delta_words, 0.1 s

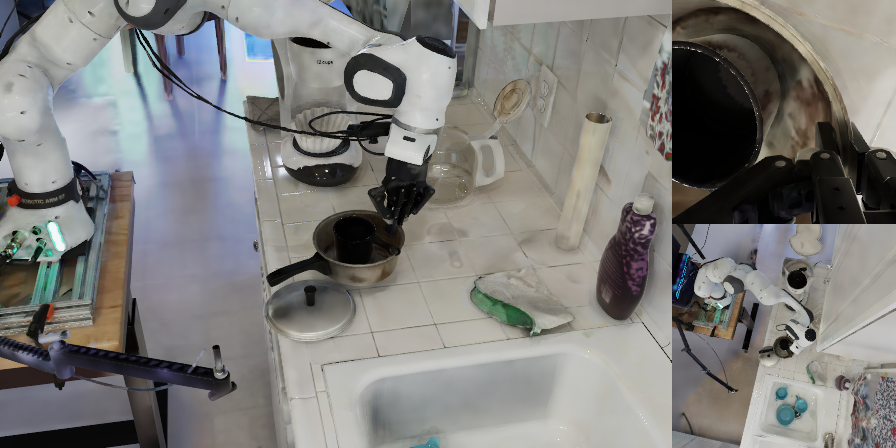R 104 787 1072, -16 98 -8, 87 18 46, 5. Camera 870, 0 59 81, 100 0 0

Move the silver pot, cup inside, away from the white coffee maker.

R right 15 down 2 near 14 ccw 16 close 5
